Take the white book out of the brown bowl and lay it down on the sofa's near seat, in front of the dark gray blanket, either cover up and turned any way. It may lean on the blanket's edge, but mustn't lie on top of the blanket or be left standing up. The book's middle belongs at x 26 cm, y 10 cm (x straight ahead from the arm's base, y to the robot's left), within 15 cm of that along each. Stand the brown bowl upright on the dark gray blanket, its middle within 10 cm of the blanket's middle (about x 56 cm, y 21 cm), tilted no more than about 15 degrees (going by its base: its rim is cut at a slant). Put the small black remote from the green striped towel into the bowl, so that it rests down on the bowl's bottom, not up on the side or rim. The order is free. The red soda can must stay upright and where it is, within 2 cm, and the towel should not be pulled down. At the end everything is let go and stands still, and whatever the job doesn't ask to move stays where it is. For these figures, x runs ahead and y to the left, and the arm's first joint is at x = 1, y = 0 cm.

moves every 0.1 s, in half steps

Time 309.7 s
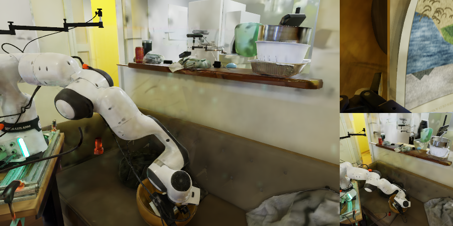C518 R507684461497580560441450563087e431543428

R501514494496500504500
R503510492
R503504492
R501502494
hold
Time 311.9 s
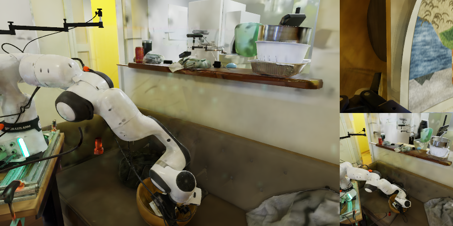C518 R505683461490579560440447560086e431543429

R462424485491492511488e518396500
R456418484489492511478e516382502
R449416489489494511488
R446418501489496511477
R439424512491500509487
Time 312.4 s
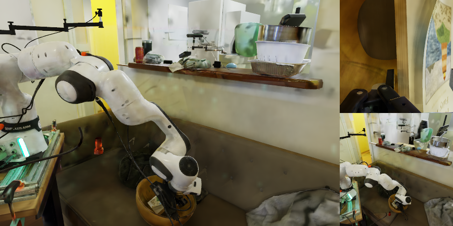C518 R502672458483582555439448560058e433529429

R439436518491502507477
R440448526490502505487
R446466525492504505477
R454480524496504502486
R465490517498504502461
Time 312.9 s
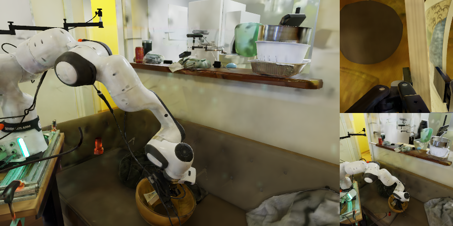C518 R495665462480583552440448561029e434517430

R477494508498504500470
R486496503498504498473
R494496501498506498480
R496494502498504498481
R496494502498504498481
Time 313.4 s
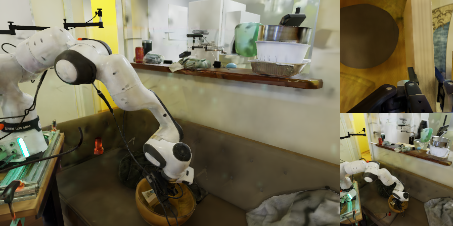C518 R493665462480583552441448562019e433516430

R496494502
R496494502
R496494502
R498496502
R498476502
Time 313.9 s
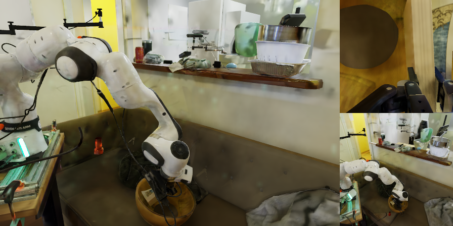C518 R493664463481584551442449563019e433513432

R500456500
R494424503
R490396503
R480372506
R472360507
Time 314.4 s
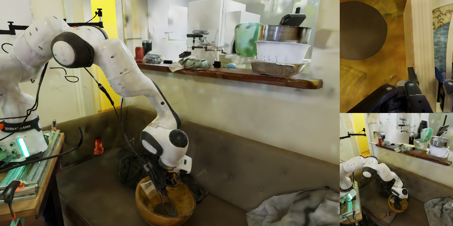C518 R492652463482585550441450563019e431502432

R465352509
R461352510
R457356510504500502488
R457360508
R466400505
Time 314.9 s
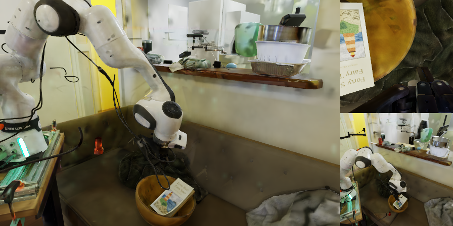C518 R486627465482584550440450562000e422482434

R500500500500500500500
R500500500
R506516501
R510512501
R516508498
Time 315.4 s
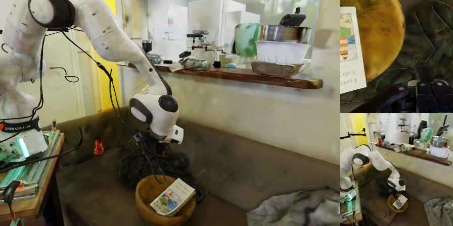C518 R483624465481584550440450562000e419477435

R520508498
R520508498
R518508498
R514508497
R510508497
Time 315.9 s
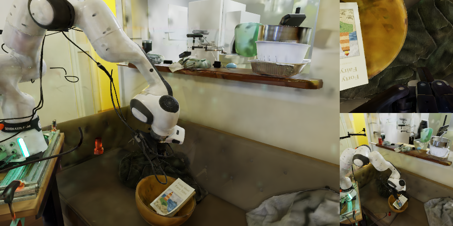C518 R485624465483584551440450562000e419478434

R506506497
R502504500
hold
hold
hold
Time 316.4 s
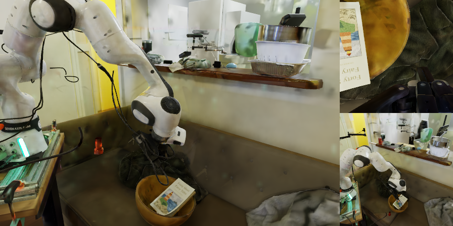C518 R486625465482584551440450562000e420480433

R498498498
R512518483500498498515
R529538467502498496515
R531540467502498496512
R538554458503496494516
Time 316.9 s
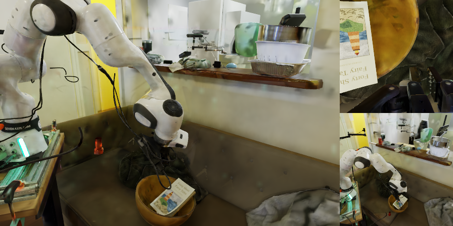C518 R489628462483585550440451563015e422483432

R544564454503494492514
R539554462503492492514
R542558460503492492523
R546562457503492492514
R539550464503492492513
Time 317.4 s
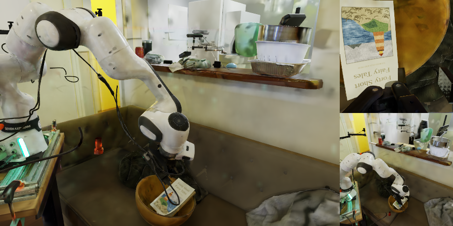C518 R496637455486585551437453562042e426493428

R542556460505492491518
R546560457505490491515
R537550464505490493512
R537552464505490493517
R535550467506490495514
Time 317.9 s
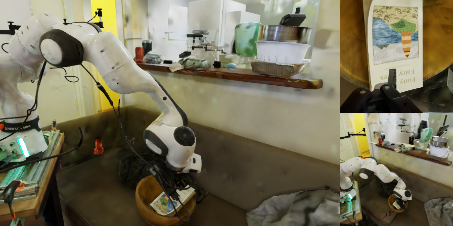C518 R503647448489585551435455561063e429504425

R535546467506490495514
R526534475506490495505
R524530480506490495515
R520526482506490495515
R519524484504490498513
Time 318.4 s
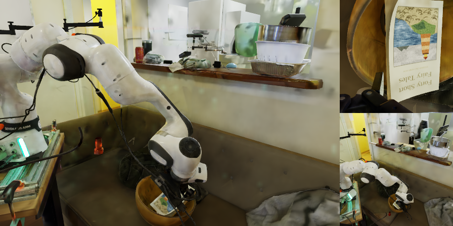C518 R508653443491585552433456560086e431513423

R515520485504490498500
R513518487504492498500
R511516489504492498500
R509516489504490498500
R509516489504490498500
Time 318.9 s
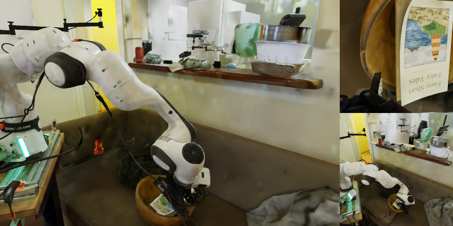C518 R511656441491585552432457559087e431518423

R507514491504490498500
R504510496504492498500
R500506498504492498500
R498502500502492500500
R498498500502492500500
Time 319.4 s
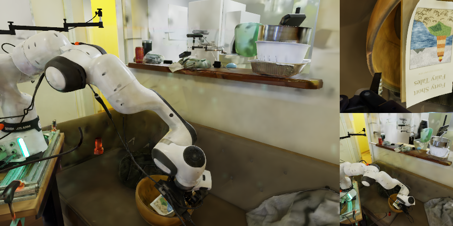C518 R512657440492585552432457559087e431520422

R496498500502492500500
R498500500502492500500
hold
hold
R500502504
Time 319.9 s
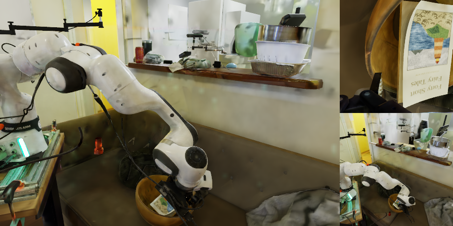C518 R511657439490584553429456556087e431521423

hold
hold
hold
hold
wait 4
R494520519500502498500
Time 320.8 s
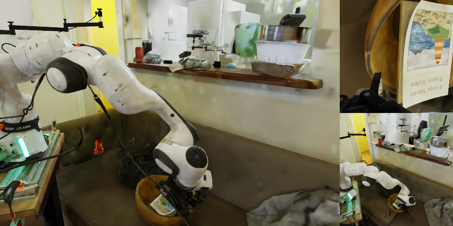C518 R511658440489584553429456556087e432522423

R485544536498504496500
R479566552495504494500
R480564548495504492500
R481568552495502492500
R483568552495502492500
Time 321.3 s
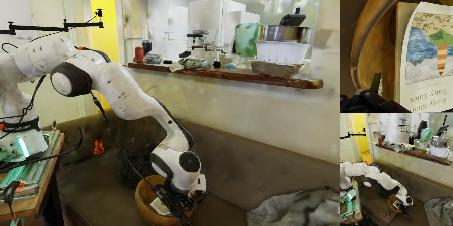C518 R508668447491585552430458557087e433525426

R485570552495504492500
R489572551497504492500
R494570547497502494500
R501552534
R509546527497502494500
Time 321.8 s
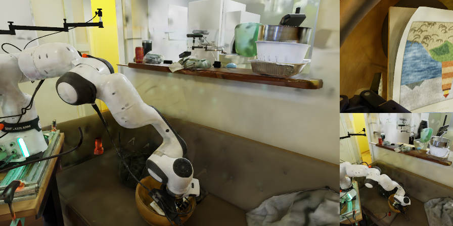C518 R504679455491586551430459558087e433532429

R514540523499502494500
R516532517499504494500
R514528519499504494500
R510524521499504494500
R510518519
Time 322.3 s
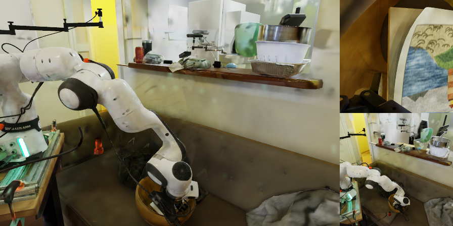C518 R503684458491586551430458558087e433537431

R508512519500502496500
R506508520
R504504520
R502510520505498506500
R502514522511494513500
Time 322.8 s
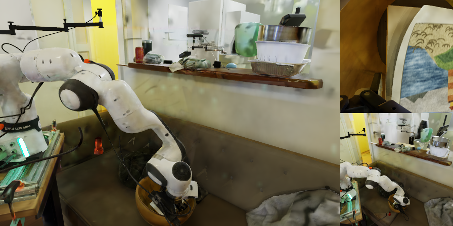C518 R503684460490585552430457556087e433538432

R502516522514492517500
R505518512507494511500
R505520506501498508500
R502520504
R500514502
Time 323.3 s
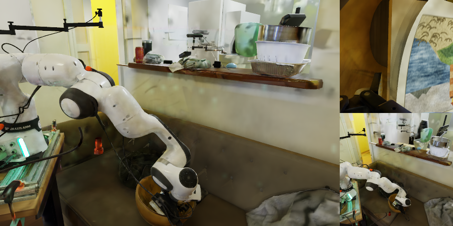C518 R503685462484580557430450551088e432545433

R500510500494500503500
R500508498494500503500
R500506498
R500504498
hold
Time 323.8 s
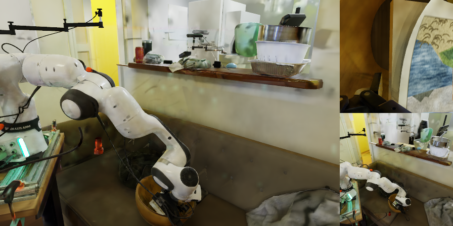C518 R503686462483582555431450552088e432546433

hold
hold
hold
R504502502504500504500
R504504502509500505500
R503508506511498507500
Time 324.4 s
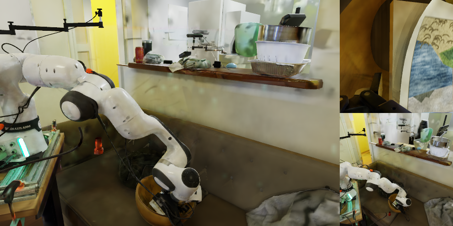C518 R503686462481581556432448551088e432548434

R499514510511496507500
R501514510509498505500
R503510510506498503500
R505506508
R506502503
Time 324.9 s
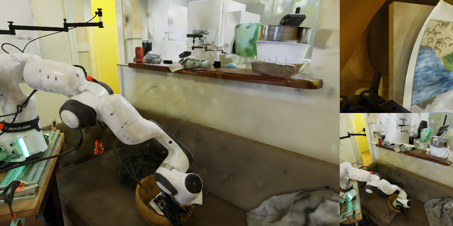C518 R502688463478578559433444548088e430554435

R506500501
R506500499
R506500499
R504500498
hold
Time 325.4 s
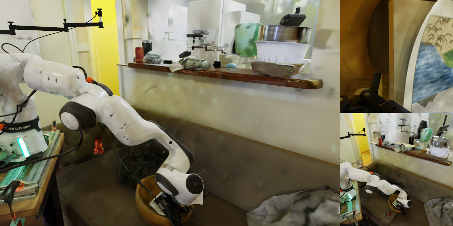C518 R503688464478577560432444548088e429556435

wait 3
R498500498498500498500
R498498496496498496500
R493490495494498499500
R489482495494496499500
R481466492492496501500
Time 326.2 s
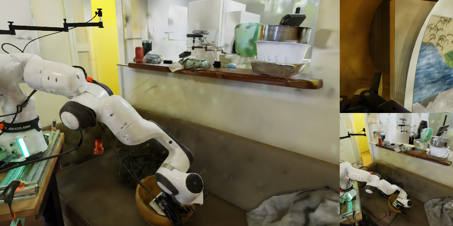C518 R503688463478578559432445548088e430554435

R473452490490494503500
R466430483491492507488
R460414480491492509488
R454406480489492509478
R445406487489494509487
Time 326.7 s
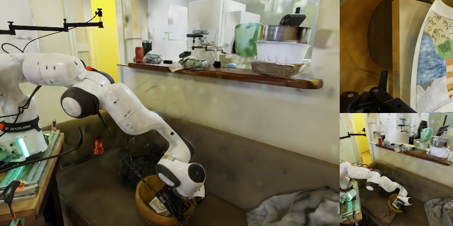C518 R503680459476581553430448549069e433542434

R435410496489496509476
R424414507489496509486
R419424516491498509477e507358509
R414432522491498509486
R420450524493500509477
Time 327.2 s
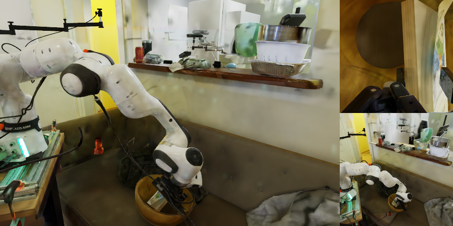C518 R498669459474584547430450551041e435526433

R424464527497502508485
R434474524499502506488
R446482519501502506467
R455482514500504504472
R463482512500504504475
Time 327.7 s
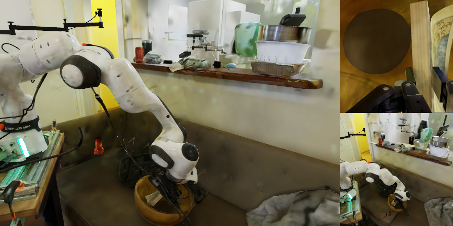C518 R494667461472584546430449551024e435521434

R465482511500504504476
R467484511500504504476
R469486511
R471490511500500502479
R471494511502498504481
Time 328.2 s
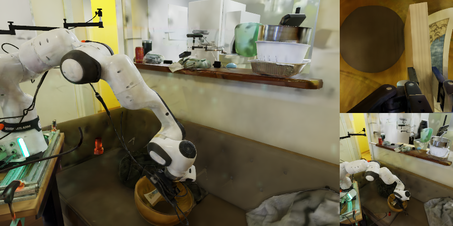C518 R492665462473585546432449553019e435517435

R474498506502498504481
R482502502502498502481
R490502499
R492504501
R494504501
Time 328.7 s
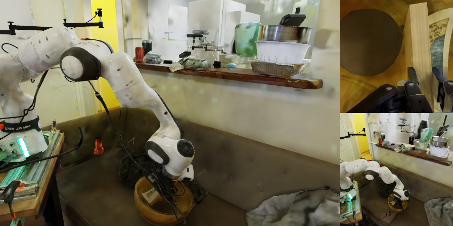C518 R490665462472584546432449553019e435516435

R494504501
R494504501
R496504500
R496504500
R496504500
R496504502
R496504502
R496504502
R498504504
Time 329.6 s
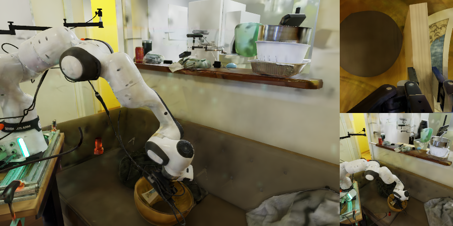C518 R490665462472584546432449552019e435516435

R498504504
R500504504
R500504504
R500504504
R502504504
R502504504
R502504502500500500514
R502504502500500500512
R502504502500500500512
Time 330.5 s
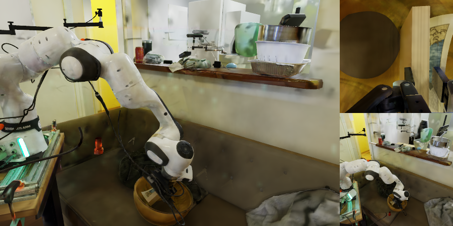C518 R488666463471583547432447551029e435516435

R508502497
R513496493
R517492492
R515492493
R511494493
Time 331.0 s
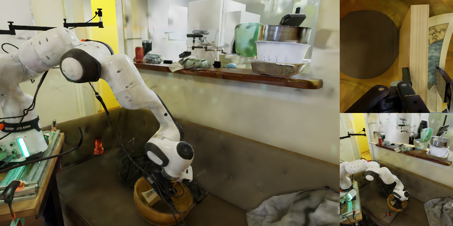C518 R489666463471583547432448552031e435517435

R506496495
R502498496
hold
R496504502
R493510509
R491514509
R491518511
R491518511
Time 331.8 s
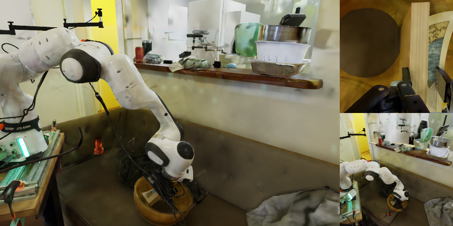C518 R489666463472583547432448551031e435517435

R493518509
R495516507498500500468
R496514504498500500468
R496514504498500500471
R494512505498500500479
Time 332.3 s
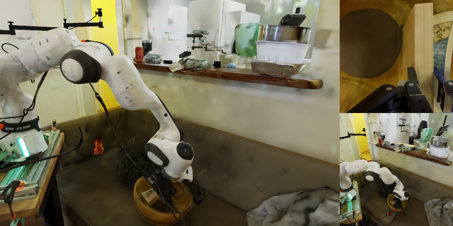C518 R489666463472583547432448551019e435517435

R494512505498500500481
R494512505498500500481
R494512505498500500481
R494512505
R494510503
R494510503
R494510503
R494488503
R494466503
R486430505
R478394506
R469358509
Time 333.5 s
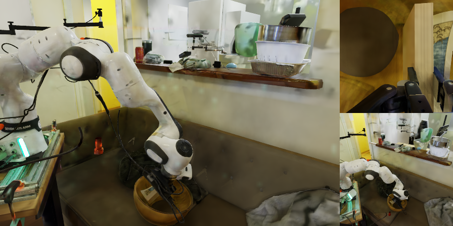C518 R488663465471584547431448551019e434513436

R466332505
R472356499
R466352497
R460350498
R456338500502506502490
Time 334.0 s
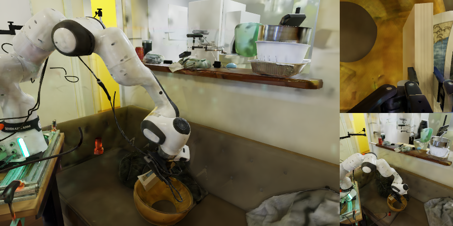C518 R485644466471585544430450551019e430496437

R462364500504506502490
R460356502504506504490
R466388501504506504490
R472414501504508504490
R478436502506508503490
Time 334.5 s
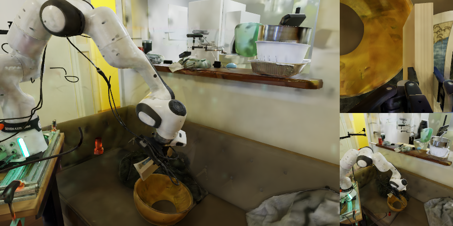C518 R482630466471585543430450551019e424483438

R482450502506508503490
R486456501506508503490
R490456501506508501490
R494458499506506501490
R496466498
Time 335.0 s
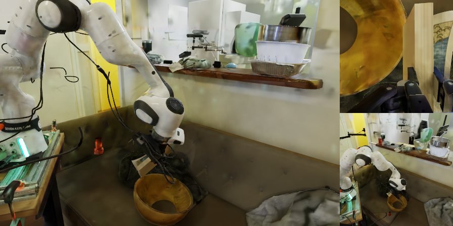C518 R480626466471584546432448552019e422480437

R498478500
R498492502
R500504504
R500510502
R504510500
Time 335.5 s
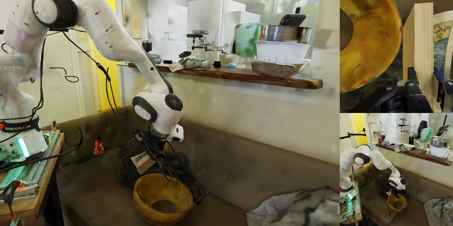C518 R479623466471583547433448552019e420478437

R506510499
R506508499
R506508499
R506508499
R508508499
R508506499
R510504497
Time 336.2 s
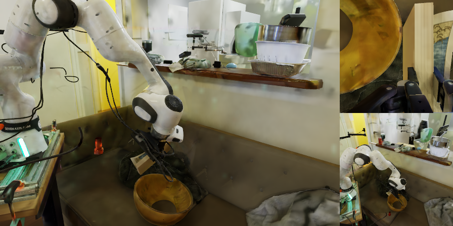C518 R479624466471583547432447551019e420478437

R508504497
R506502497
hold
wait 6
R473510509499502506490
R443520515499506510490
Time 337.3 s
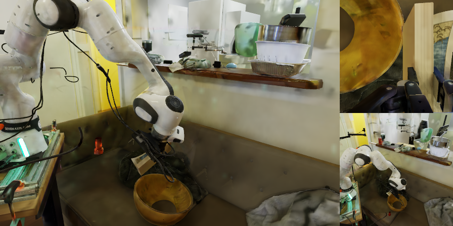C518 R479625466471583547433447551019e421479437

R418528522500510516490
R425524517499510514490
R421524517500512516490
R417524518500512516490
R408524521498514520490
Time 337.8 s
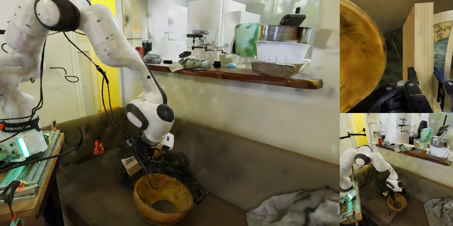C518 R466630470466579550439440553019e421479437

R423520517498512516490
R421520517498514516490
R417520520498514518490
R406522523498516520490
R421518519498512516490
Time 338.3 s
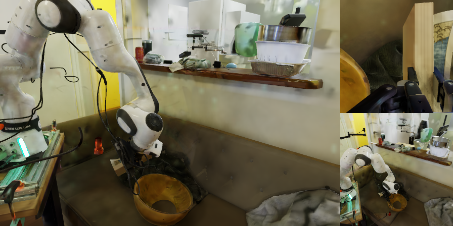C518 R452635473461575553449435556019e422480437

R419520520498512516490
R418520522498514518490
R408522527498516520490
R424516523498512518490
R420518524500512518490
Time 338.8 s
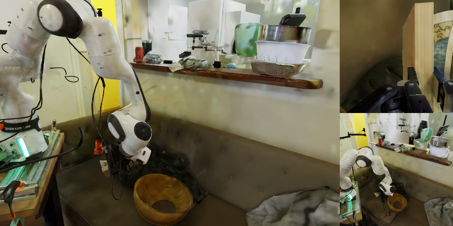C518 R439640476457572555458430558019e423483437

R416518526500514518490
R406522529500516520490
R422516525500512516490
R422518525500512518490
R420520528500512518490
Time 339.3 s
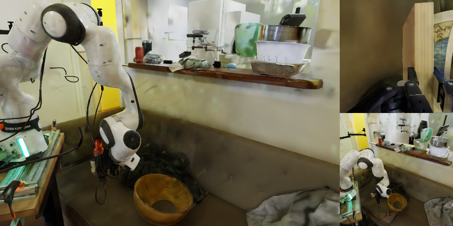C518 R425645479454567558468427560019e426487436

R412524530502514520490
R428516527502512516490
R432528528501512514490
R437538532501510512490
R437548534503510512490
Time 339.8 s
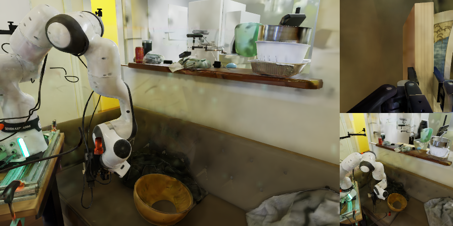C518 R413652482451564560478425562019e429495434

R441562538503508510490
R449574539505506506490
R462584540504506504490
R475564534506506501490
R481566534506504501490
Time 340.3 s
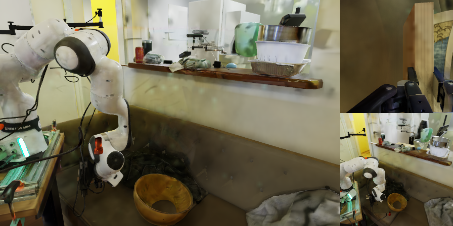C518 R404666486450563560481425563019e433509433

R483572534506504499490
R489560531506504499490
R491556529506504499490
R494550527504504502490
R500542518
